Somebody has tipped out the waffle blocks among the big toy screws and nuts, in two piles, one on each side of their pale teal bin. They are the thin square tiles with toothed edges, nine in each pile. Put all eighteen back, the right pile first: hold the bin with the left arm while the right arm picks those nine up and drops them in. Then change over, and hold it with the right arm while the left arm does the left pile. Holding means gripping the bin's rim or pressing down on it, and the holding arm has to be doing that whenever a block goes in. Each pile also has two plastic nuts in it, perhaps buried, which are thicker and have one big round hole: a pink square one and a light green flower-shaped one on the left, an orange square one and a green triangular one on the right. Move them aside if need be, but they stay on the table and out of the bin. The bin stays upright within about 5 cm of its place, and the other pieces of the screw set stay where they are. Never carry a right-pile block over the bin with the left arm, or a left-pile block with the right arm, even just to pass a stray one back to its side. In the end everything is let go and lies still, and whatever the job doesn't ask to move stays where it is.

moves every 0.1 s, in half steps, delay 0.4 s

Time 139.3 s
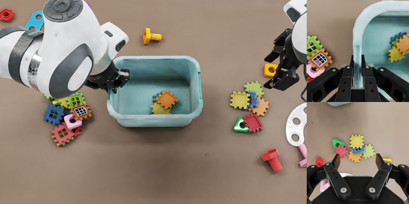C568 R572677338475597499519506598078e594581222 L471695336512599500599488501014e406585240

R497504510
R497504512
R499504512
R499504510
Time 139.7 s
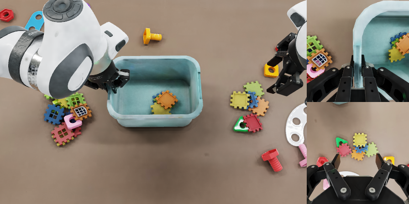C568 R573676335476597499519506598078e594581219 L471695336512599500599488501014e406585240

R501504508
R498504506
R498504506
R498504506
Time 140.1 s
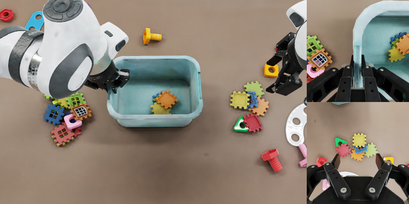C568 R572676335476597500519505598078e594581219 L471695336512599500599488501014e406585240

R498502506
R498500506
R498496504
R498494504
R498494504
